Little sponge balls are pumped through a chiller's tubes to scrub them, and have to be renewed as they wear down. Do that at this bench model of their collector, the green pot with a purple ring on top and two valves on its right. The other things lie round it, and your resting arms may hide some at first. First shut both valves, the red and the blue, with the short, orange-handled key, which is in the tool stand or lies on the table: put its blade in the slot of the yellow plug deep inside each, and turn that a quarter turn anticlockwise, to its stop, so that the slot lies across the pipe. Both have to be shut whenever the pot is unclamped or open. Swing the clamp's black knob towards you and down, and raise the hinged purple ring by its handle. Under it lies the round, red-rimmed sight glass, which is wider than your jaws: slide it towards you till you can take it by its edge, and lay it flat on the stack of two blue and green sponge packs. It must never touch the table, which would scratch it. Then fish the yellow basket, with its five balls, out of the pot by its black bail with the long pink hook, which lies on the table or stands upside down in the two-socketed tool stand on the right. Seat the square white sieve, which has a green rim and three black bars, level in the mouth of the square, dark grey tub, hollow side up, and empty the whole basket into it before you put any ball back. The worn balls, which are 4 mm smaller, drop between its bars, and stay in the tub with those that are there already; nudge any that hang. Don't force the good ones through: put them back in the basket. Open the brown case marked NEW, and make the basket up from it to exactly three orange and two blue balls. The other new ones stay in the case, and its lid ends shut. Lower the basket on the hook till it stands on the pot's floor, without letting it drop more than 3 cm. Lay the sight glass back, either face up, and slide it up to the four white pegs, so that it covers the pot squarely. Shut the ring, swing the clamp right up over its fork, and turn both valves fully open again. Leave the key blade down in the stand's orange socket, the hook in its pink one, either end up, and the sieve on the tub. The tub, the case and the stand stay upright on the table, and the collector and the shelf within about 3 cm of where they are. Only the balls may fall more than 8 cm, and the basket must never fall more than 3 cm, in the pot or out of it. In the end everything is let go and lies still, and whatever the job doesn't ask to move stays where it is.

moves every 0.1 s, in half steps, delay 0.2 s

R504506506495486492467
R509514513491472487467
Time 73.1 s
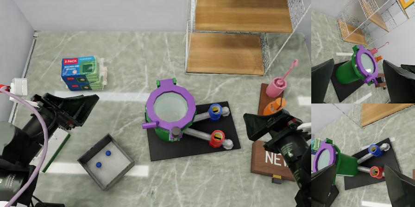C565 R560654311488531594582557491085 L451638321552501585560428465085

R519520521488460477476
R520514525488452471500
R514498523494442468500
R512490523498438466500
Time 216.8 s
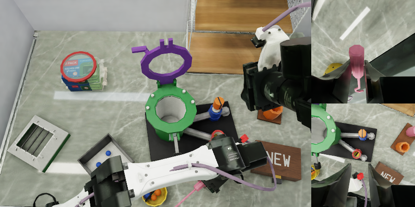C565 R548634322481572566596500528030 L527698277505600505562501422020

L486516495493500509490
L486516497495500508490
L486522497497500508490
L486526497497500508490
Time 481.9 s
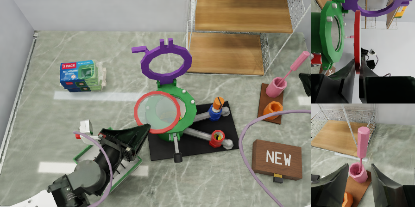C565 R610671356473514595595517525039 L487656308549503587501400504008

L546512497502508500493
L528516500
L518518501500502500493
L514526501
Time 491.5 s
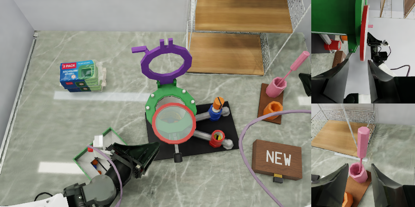C565 R610671356473514595595517525039 L491671299554511583506401509031

L500494500
L500496500
L500496500
L500496500
L502494500
L502492500
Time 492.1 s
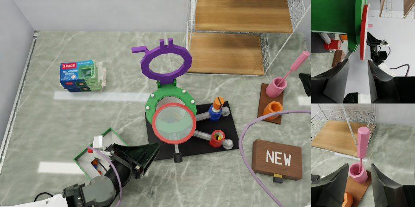C565 R610671356473514595595517525039 L491671299555511583506401509031

L502494500
L502496500
hold
hold
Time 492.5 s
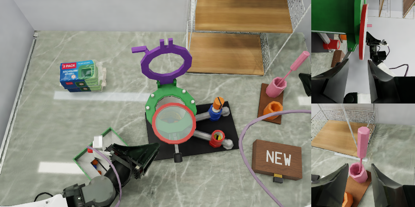C565 R610671356473514595595517525039 L491671299555510583505401509031

hold
hold
R475502484493494492460 L478490497498506502500
R448502467489488483460 L454482497496512504500
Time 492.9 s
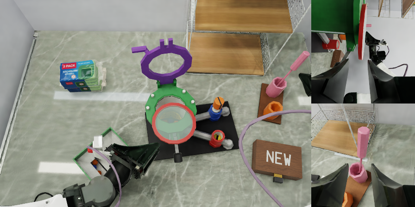C565 R610671356473514595595517525039 L491671299555510583504400509031

R441502462489486481473 L448482495494514504500
R433492454490484475500 L444488508494516506500
R434498448490486473500 L459510511493522514500
R432512444486486471500 L461512519491526517500
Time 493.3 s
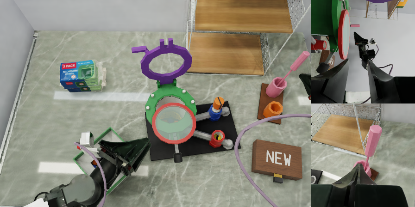C565 R603668353469518593595511530000 L482657299556499583492400504031

R443520452484488477500 L473506510493524514500
R441518450486486475500 L485482513496532506500
R440518446484486471500 L495466522500538504500
R432518442484484469500 L492452539502540500500
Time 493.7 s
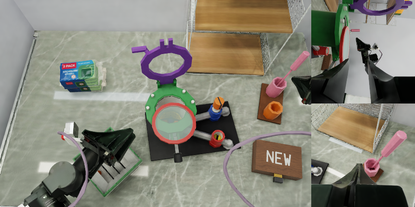C565 R595666349466524591594500535000 L474659305557504582497400508031

R424512437484482465500 L495452550502542498500
R428514435484482465500 L507440546506548494500
R434520434482484465500 L513430541509550489500
R436522436482484465500 L509422546513548487500
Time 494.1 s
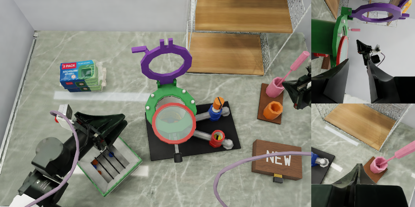C565 R585664343462532587589488543000 L470657315564509577498401514031

R436520436482484463500 L501416550515544485500
R440516438484486465500 L497420552513540487500
R440512440486486463500 L494424557511538487500
R444504442488486463500 L492428557511538487500
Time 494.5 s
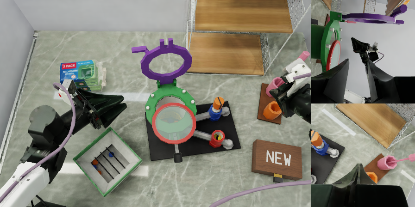C565 R573663336460543581581476553000 L469651326576507565495401516031

R446502445487486461500 L490432559509536489500
R448500445487486461500 L488438561507534489500
R450498445489488461500 L484440563505532490500
R454502447489488461500 L484444561503528490500
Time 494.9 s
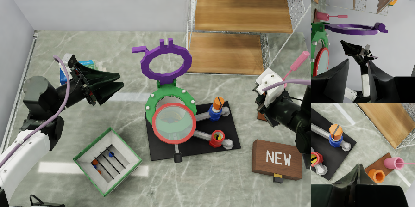C565 R560663328460554574569465563000 L468643340585500553491401515031

R452502445489488461500 L484462537502522494500
R450504445491488458500 L489476513502514496500
R459504451492490462500 L492486495502510498500
R459506449491490460500 L492488495502506500500
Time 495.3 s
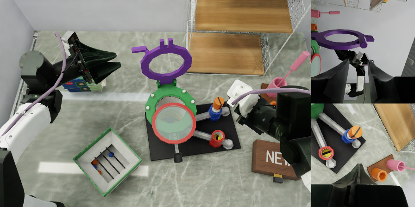C565 R550663322462563568557458571000 L467637348589496545488402515031

R461504450491492458500 L490490499
R465506456492492462500 L490492501
R457514453489492461500 L490492503
R461518452489494461500 L494494502
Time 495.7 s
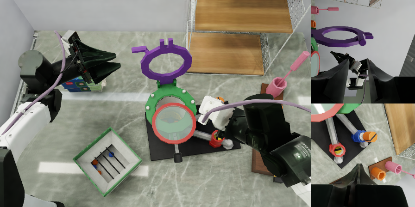C565 R538662315466570562539450577000 L467637347590496543488402515031

R465514456490496463500
R459510453490494463500
R461510452491496460500 L500504502
R467508458492496464500 L500504502
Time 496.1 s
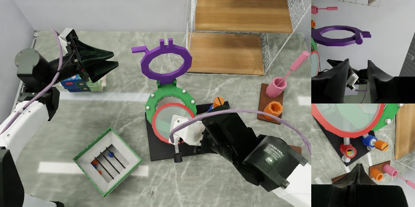C565 R527664308471578556521448583000 L466635347591495542488402513031

R463510454492494462500
R465510454491494460500
R467504460494496464500
R465510462494494466500
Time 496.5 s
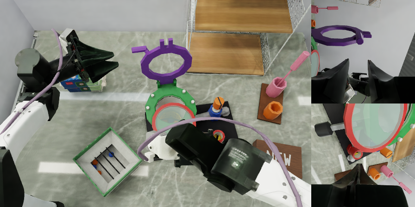C565 R516664302479584551506449586000 L466636347591496542489402514031

R478514471496498470500
R485512479498500474500
R489512483499500478500
R495508486499500482500
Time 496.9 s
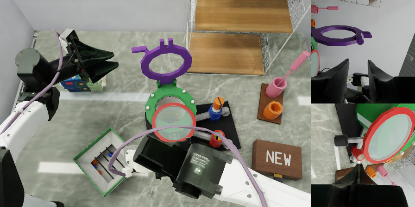C565 R506666296486587547493452587000 L466636347591496542489402515031

R508510495499502486500
R516514503501504488500
R520516505501504488500
R520522505501504488500
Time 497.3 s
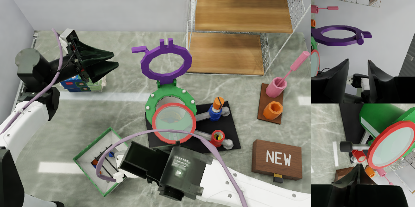C565 R503668295490588546489453588000 L466636347591496542489402515031

R520526507501504488500
R519532509501504488500
R521530509499502488500
R521524509499502488500
R520518507501502488500
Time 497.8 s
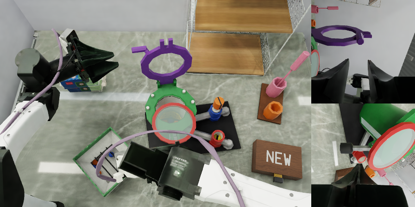C565 R502669295490588546489453588000 L466636347591496542489402515031

R522516507501504488500
R522518505499502488500
R522516505499502488500
R520514505499502490500
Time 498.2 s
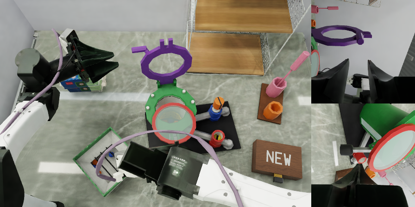C565 R502670295491588546489453588000 L466636347591496542489402514031

R516508503501502492500
R512504501
R508502499
R504500498
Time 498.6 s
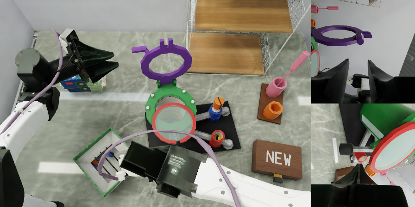C565 R504672296495588547488453588000 L466636347591496542489402514031

hold
hold
hold
hold
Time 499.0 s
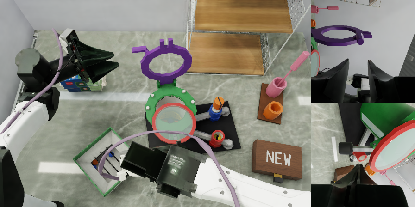C565 R505672296495588547488453587000 L466636347591496542489402514031

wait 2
R497498508
R493498516500500502500
R492498529
R490496537
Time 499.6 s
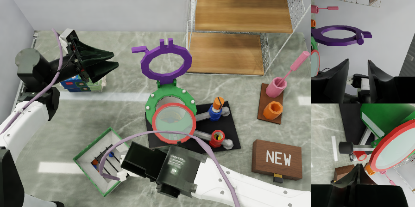C565 R505672296496588547488453588000 L466636347591496542489402514031

R486494531502502506500
R480488529503500510500
R478484528503498510500
R476484532503498510500
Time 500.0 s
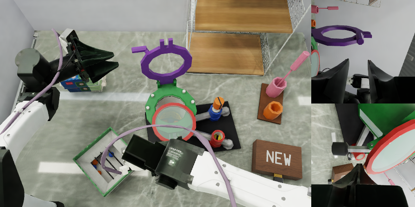C565 R507674300500589546487454588000 L466636347591496542489402514031

R476486530503500510500
R476486528503500510500
R476484528503500512500
R476482530503500512500
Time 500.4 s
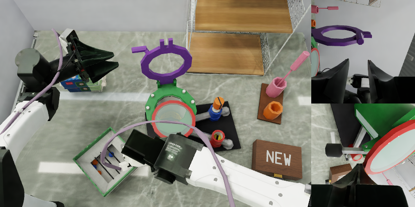C565 R507674302500589546486454588000 L466636347591496542489402514031

R478482526503500512500
R477484520503500512500
R479486515503498512500
R479486513503498512500
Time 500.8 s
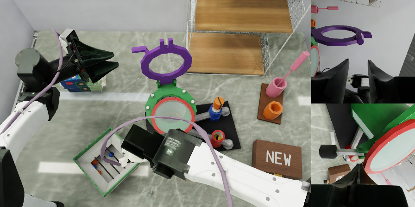C565 R506673305500589546487454588000 L466636347591496542489402514031

R479486513503500512500
R479486511503500512500
R479486511503500512500
R483490509503500510500
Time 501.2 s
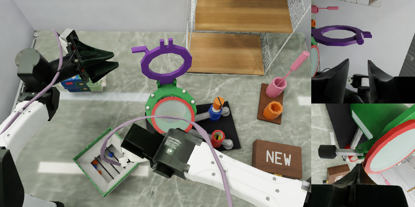C565 R506673305500589546486454588000 L466636347591496542489402514031

R490496505
R496500500
hold
hold
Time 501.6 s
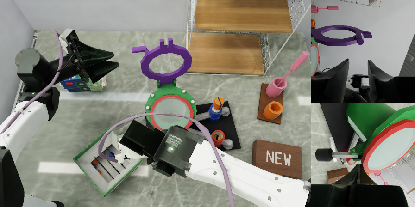C565 R504671306496588548489452587000 L466636347591496542489402514031

hold
R500502504
R499502512
R497502518
R497500522
R499500516
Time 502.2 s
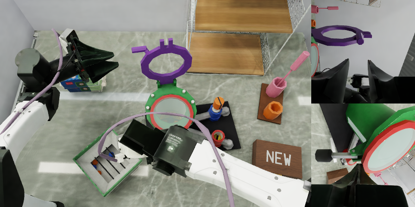C565 R503671307495588547489452587000 L466636347591496542489402514031

R499500516
R497498516
R497500516
R497500518
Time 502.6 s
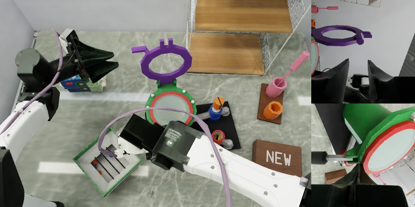C565 R503672309495588547489453587000 L466636347591496542489402514031

R499500518
R501500516
R501500512
R500500506
